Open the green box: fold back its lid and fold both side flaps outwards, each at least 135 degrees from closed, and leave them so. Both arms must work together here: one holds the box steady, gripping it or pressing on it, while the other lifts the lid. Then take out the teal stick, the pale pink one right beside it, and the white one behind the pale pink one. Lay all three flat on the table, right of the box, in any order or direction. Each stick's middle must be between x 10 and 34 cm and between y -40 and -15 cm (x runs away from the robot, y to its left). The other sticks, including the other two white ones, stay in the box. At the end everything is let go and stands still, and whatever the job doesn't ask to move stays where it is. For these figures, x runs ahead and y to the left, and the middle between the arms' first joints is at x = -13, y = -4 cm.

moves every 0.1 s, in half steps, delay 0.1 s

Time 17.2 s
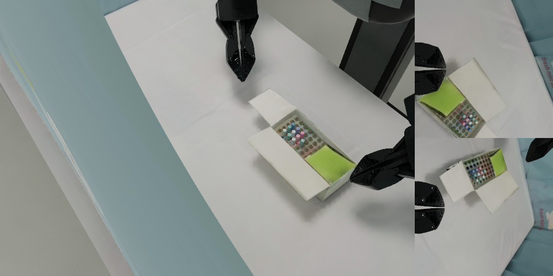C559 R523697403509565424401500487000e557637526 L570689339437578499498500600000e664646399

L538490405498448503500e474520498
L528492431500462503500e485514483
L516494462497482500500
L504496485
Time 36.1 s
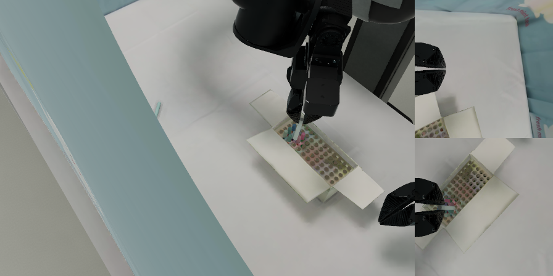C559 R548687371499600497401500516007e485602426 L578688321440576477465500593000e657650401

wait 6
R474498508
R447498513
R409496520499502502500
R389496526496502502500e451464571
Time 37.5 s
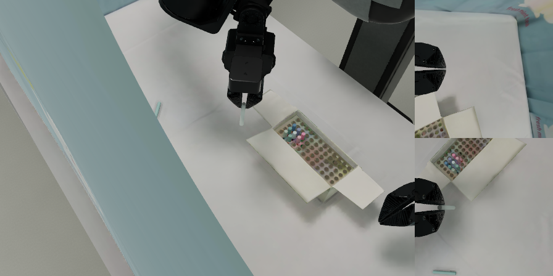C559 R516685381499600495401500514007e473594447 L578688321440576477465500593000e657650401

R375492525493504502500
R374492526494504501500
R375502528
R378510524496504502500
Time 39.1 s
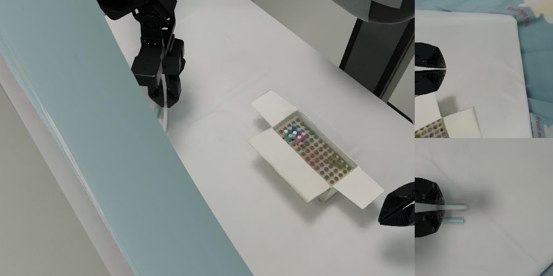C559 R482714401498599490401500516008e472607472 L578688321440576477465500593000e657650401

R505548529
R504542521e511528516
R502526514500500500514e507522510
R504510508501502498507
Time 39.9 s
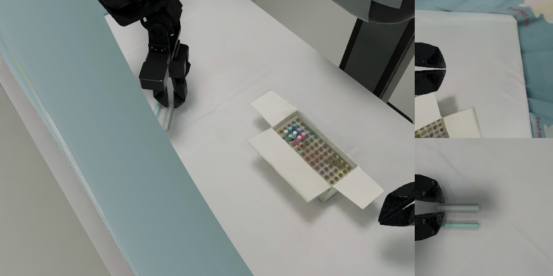C559 R483722406498600490401500516014e473611475 L578688321440576477465500593000e657650401

R497474498
R496446495
R492408474503500500500
R492388461507498500500
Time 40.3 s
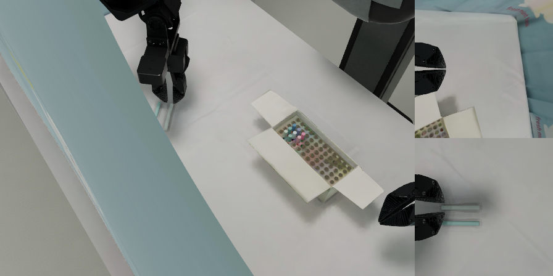C559 R483713406499600494401501516014e472608473 L578688321440576477465500593000e657650401

R520398442504498501500
R552420442504500501500
R593462455e505508448
R609488463e511528456
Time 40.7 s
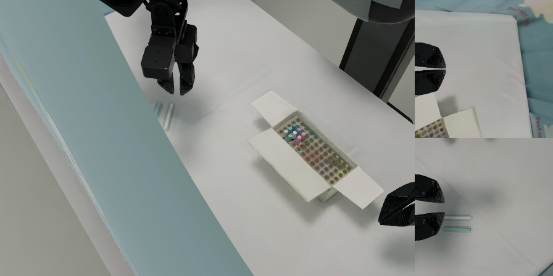C559 R492696394498600496401498517014e471604463 L578688321440576477465500593000e657650401

R627502469
R627500466
R627502469
R626502471498496499500
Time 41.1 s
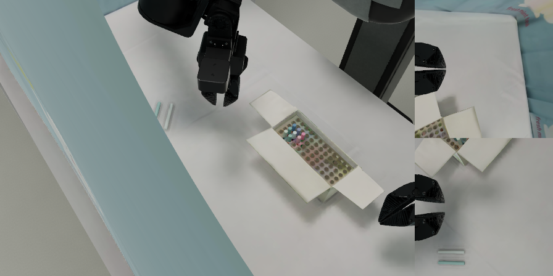C559 R514696388498600496401499517014e474609454 L578688321440576477465500593000e657650401

R626500471
R626500471
R622502470e540504415
R614506469e546494414
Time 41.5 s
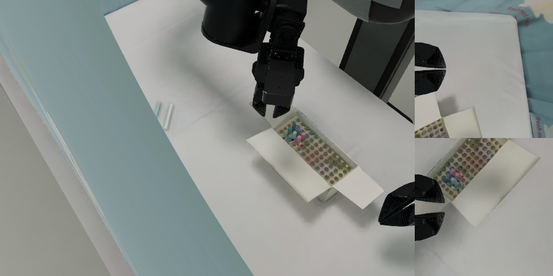C559 R542696379499600495401500517014e482615439 L578688321440576477465500593000e657650401

R566522473
R530538475504498501500
R505530486e517498475
R504510495e504492488
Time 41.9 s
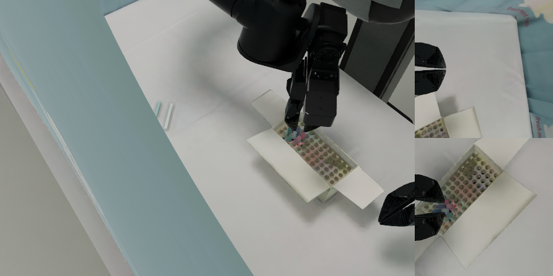C559 R552700374499600497401500515014e488615428 L578688321440576477465500593000e657650401

hold
hold
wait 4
R501514498
R502528497
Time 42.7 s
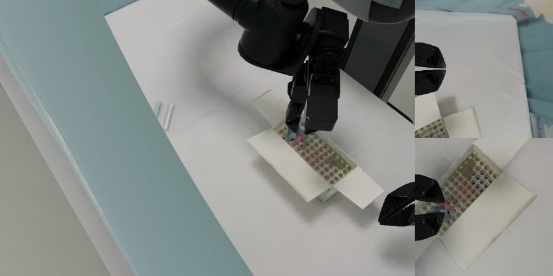C559 R551701374499600497401500515014e489614427 L578688321440576477465500593000e657650401

R502528501
R500524503
R500520503
R500520503
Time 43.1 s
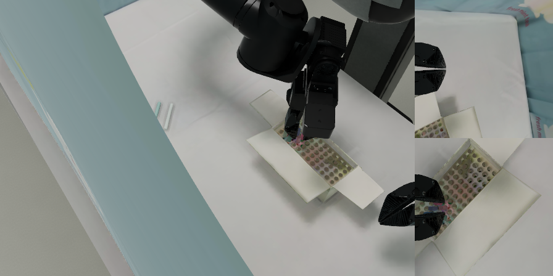C559 R551706374499600497401499515014e490616427 L578688321440576477465500593000e657650401

R502514501500502500495
R500506500500502500495
R499502502500500500492e500492497
R499500502500500500493e498492496
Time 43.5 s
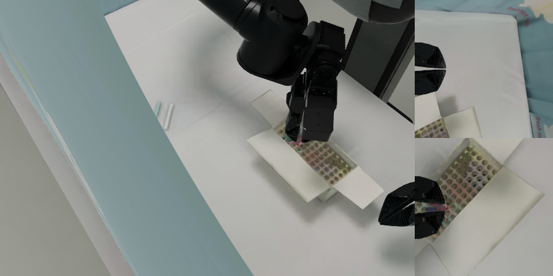C559 R551708374499600497401500516008e490617427 L578688321440576477465500593000e657650401

R499500502500500500495
R502500501500498500495
R502500501500498500495
R500500500500500500495
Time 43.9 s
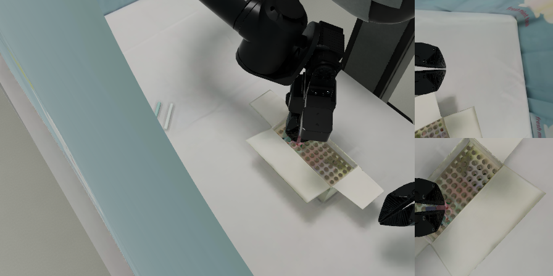C559 R551708374499600497401500516007e490616427 L578688321440576477465500593000e657650401

R500482500500500500504
R500464497
R499450494
R498444493
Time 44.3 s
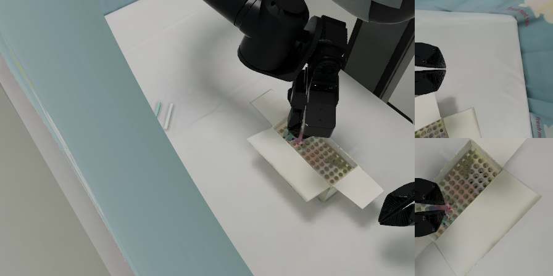C559 R552702374499600498401500516007e489614426 L578688321440576477465500593000e657650401

R496442495
R498440493
R496440495e489446489
R498442496e489438489
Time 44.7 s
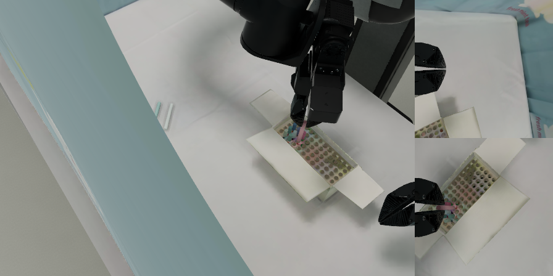C559 R552691374500600498401501516007e487608426 L578688321440576477465500593000e657650401

R495466496
R498490499
hold
hold
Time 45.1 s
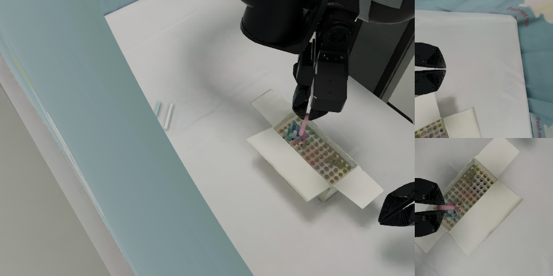C559 R551687373499600497401500516007e486602425 L578688321440576477465500593000e657650401

R472498506
R442498513
R401496520496502502500
R382494525e449460577
R371494530496502502500e451460583
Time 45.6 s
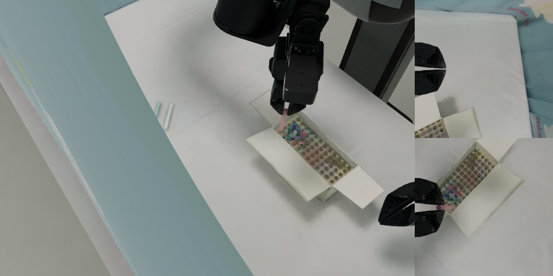C559 R535686378500600496401500515007e479598436 L578688321440576477465500593000e657650401

R368492527
R370494528496502502500
R368492524494502501500
R368492527
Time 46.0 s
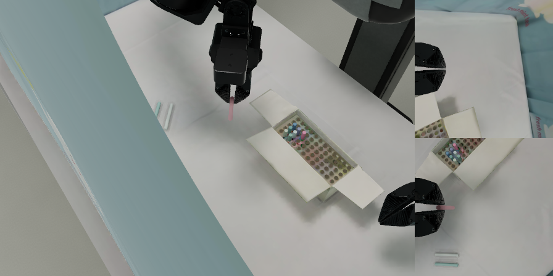C559 R510685384499600493401500514007e472593451 L578688321440576477465500593000e657650401

R366492523496504502500
R399538516496504502500e496528545
R430580512e502554527
R479604514
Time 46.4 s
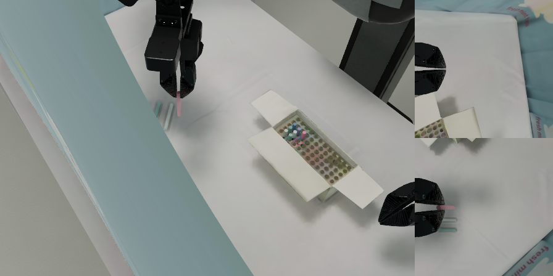C559 R488692387497599490401499515007e470595460 L578688321440576477465500593000e657650401

R494600508
R506576505
R505554509
R503532525
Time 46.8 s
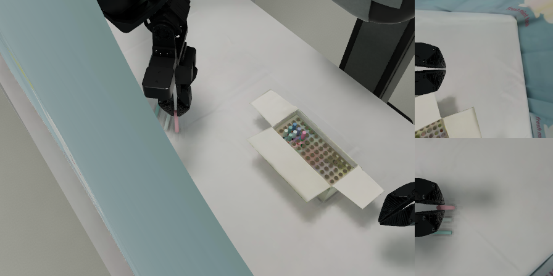C559 R488706388498600490401499515007e471603461 L578688321440576477465500593000e657650401

R505522542
R510526556
R513536565e503524555
R513552565e508530549
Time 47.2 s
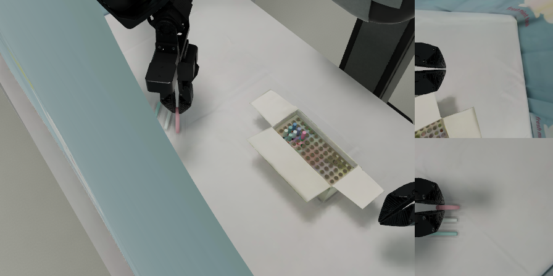C559 R489711396498599489401499515007e471606467 L578688321440576477465500593000e657650401

R511560554
R507550530
R507542520
R505526514500500500514
